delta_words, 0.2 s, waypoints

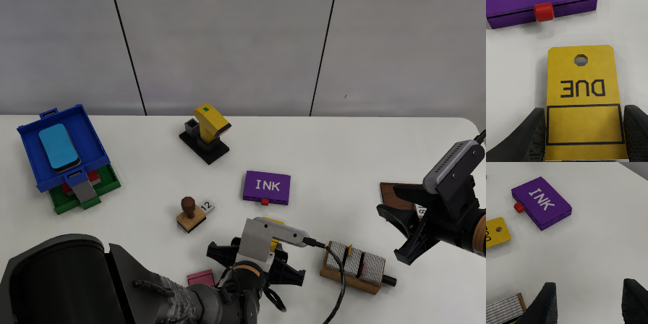R 233 524 311, -52 55 65, 71 -14 69, 37. L 39 664 301, 26 65 72, 95 -2 -32, 45. Camera 688, 0 80 59, 100 0 0

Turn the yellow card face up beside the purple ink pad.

R right 1 down 1 tipaway 0 open 1 L left 3 down 12 near 2 tipaway 1 tipleft 1 close 5
